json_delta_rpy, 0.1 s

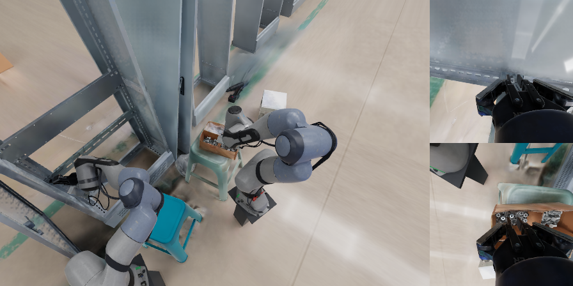R 284 -455 102, 1 2 -100, 83 56 2, 23. L 658 512 123, 50 86 -11, -5 16 99, 26. Camera -227 20 1208, 44 -31 -84, -58 -82 0

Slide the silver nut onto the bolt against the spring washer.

{"right": {"grip": 0.26}}
